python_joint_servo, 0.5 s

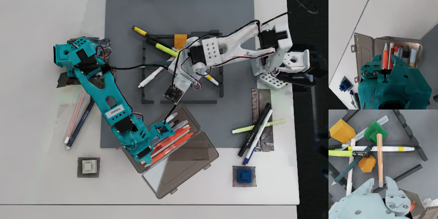R joints -11 2 6 76 136, -55 -27 72, -2 10 -99, -54 -84 -7, 18. L joints 63 19 0 45 8, -248 61 48, -36 -22 -91, 68 60 -42, 18. Camera -255 -14 863, 15 5 -99, 6 -100 -4
right.servo_j([-0.192, 0.040, 0.100, 1.334, 2.371])
right.gripper.move(0.018)
left.servo_j([1.091, 0.334, -0.002, 0.793, 0.140])
left.gripper.move(0.018)

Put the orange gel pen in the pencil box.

right.gripper.move(0.019)
left.servo_j([1.091, 0.295, -0.042, 0.885, 0.139])
